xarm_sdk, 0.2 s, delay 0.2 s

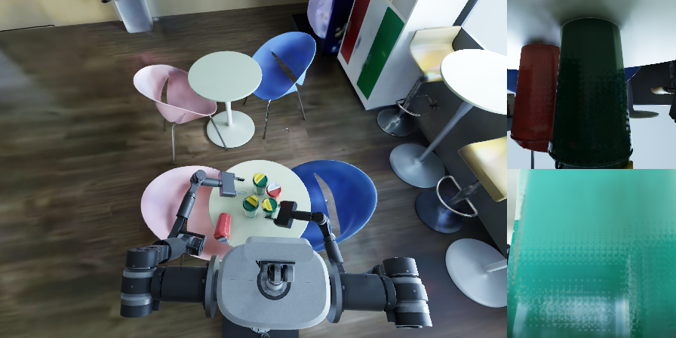R 462 -18 60, 27 84 -47, -95 30 0, 74. L 608 140 76, 16 -87 -47, 98 17 1, 80. Camera -128 49 1456, 53 2 -85, 4 -100 0
right.set_servo_cartesian([462.0, -17.9, 60.1, -179.6, 61.7, -107.3])
right.set_gripper_position(781)
left.set_servo_cartesian([608.3, 140.2, 76.4, 179.3, 61.8, 99.4])
left.set_gripper_position(850)

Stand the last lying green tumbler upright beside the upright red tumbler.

right.set_servo_cartesian([468.2, -14.4, 56.6, -179.7, 61.7, -107.9])
right.set_gripper_position(353)
left.set_servo_cartesian([608.3, 140.4, 76.4, 179.5, 61.8, 99.5])
